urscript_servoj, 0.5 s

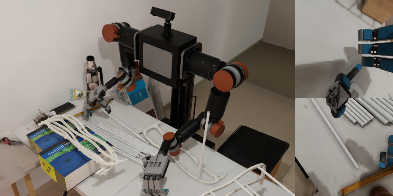R joints 101 -108 37 85 -56 -105 -100, 313 -287 70, -36 40 -84, -14 87 47, 142, tips -102 -35 149, -165 -202 126, -135 -219 125, -105 -237 123. L joints -96 -95 -81 68 -76 33 -84, 563 397 49, -15 31 -94, 66 74 14, 36, tips -101 62 138, -103 121 138, -68 123 129, -40 134 122. Camera 1417 1106 1380, -62 -55 -56, -67 75 0
servoj([1.7679, -1.8890, 0.6464, 1.4861, -0.9757, -1.8300, -1.7454]) # right
rq_move(1) # right
set_thumb([-0.102, -0.035, 0.149]) # right
set_index([-0.165, -0.202, 0.126]) # right
set_middle([-0.135, -0.219, 0.125]) # right
set_ring([-0.105, -0.237, 0.123]) # right
servoj([-1.6749, -1.6659, -1.4084, 1.1796, -1.3202, 0.5778, -1.4674]) # left
rq_move(191) # left
set_thumb([-0.101, 0.062, 0.138]) # left
set_index([-0.103, 0.121, 0.138]) # left
set_middle([-0.068, 0.123, 0.129]) # left
set_ring([-0.040, 0.134, 0.122]) # left

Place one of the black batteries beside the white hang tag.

servoj([1.8133, -1.8260, 0.5608, 1.5120, -0.8778, -1.9054, -1.6864]) # right
rq_move(0) # right
servoj([-1.7223, -1.6287, -1.3724, 1.0466, -1.2514, 0.6290, -1.6153]) # left
rq_move(193) # left
set_index([-0.103, 0.122, 0.138]) # left
